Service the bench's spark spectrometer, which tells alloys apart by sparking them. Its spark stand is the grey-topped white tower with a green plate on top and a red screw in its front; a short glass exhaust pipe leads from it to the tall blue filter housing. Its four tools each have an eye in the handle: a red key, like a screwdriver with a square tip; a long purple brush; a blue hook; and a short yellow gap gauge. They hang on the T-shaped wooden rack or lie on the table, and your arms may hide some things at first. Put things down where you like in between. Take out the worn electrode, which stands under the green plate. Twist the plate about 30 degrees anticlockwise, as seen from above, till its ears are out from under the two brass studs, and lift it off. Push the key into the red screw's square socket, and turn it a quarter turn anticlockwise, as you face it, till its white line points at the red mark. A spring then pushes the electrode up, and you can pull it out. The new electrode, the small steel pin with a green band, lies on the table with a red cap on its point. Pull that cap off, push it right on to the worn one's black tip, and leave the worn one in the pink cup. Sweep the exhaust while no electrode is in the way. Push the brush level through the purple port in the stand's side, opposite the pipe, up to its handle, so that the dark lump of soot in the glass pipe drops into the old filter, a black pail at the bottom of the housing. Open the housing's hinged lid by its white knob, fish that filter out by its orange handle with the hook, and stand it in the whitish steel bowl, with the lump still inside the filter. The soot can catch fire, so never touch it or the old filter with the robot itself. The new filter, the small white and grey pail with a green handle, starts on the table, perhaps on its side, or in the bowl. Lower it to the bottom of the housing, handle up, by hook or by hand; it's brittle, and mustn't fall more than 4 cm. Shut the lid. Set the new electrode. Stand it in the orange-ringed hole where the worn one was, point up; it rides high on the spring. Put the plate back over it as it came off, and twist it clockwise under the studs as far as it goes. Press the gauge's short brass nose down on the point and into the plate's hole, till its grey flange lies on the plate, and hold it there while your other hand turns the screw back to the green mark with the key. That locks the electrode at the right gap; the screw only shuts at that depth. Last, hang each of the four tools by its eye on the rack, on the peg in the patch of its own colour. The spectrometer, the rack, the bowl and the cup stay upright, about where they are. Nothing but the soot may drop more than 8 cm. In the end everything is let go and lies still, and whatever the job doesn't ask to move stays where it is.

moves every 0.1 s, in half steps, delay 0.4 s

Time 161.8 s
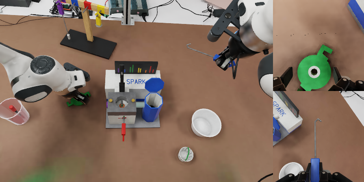C561 R569622349510592537549463579020e631551229 L440715355510598519588500452084e382567295

R351518478478452418490 L499498495
R366552484475458423490 L499498495
R379574492475464428490 L499498495
R406580503479472437490 L499498495
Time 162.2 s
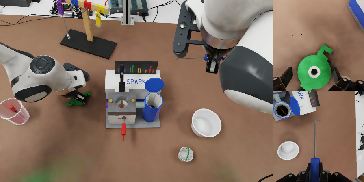C561 R552611338537585537506458591020e620550242 L440715355510598519588500452084e382567295

R423576509482478443490 L499500495
R440566511487484451490 L496500495
R450556510489486455490 L496500495
R459544511493490464490 L498498496
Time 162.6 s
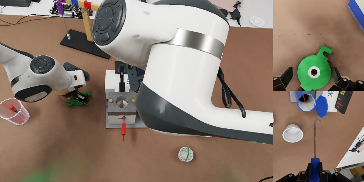C561 R537620332557574535475475594020e604554261 L440715355510598519588500452084e382567295

R467538513498494468490 L498498496
R474518517504496481490 L498498496
R479502520509498489490 L498498496
R482488519512498495490 L498498496
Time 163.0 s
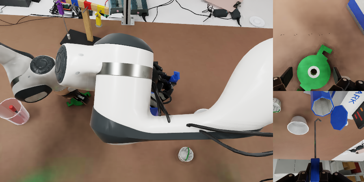C561 R530634330573560532461499592020e586567274 L441715355510598519588500452084e382567295

R484478519515498497490 L497498498
R485478517515498497490 L497498498
R485482517515496497490
R487484518515496497490
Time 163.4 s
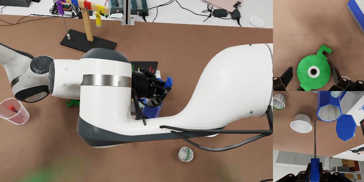C561 R529639330578556529461506592020e580573277 L441715355510598519588500452084e382567295

R487486518515496497490 L497496501
R487486518515496497490 L497496501
R487486518515496497490 L497496501
R487486518515496497490 L497496501
